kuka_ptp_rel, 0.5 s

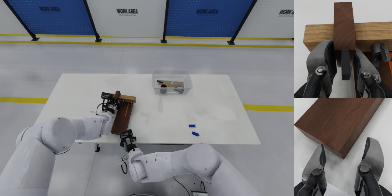R joints -22 -100 -43 -65 44 34 -49, 422 160 30, 80 48 -37, 45 -88 -16, 53. L joints -1 -76 73 -60 -61 4 46, 641 242 78, 93 -14 -33, -15 -99 0, 24. Camera 174 14 808, 56 2 -83, 3 -100 -1

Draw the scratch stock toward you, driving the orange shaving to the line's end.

R: PTP_REL {A1 -0.82, A2 0.74, A3 1.53, A4 0.07, A5 -2.06, A6 0.75, A7 0.98}
R: GRIP(53.7)
L: PTP_REL {A1 0.68, A2 -0.11, A3 -0.04, A4 0.62, A5 0.01, A6 -0.11, A7 0.10}
L: GRIP(0.0)
